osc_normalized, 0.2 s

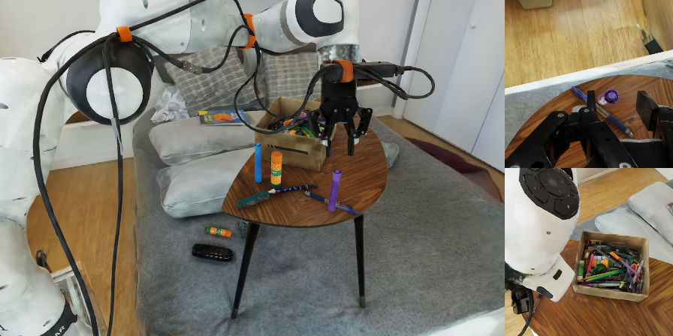R 649 -149 163, -25 -41 -88, -86 51 0, 42. Camera 146 -535 557, 46 67 -58, 81 -58 -2

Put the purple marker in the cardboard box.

[-0.035, -0.034, -0.051, 0.000, 0.000, 0.000, 0.00]
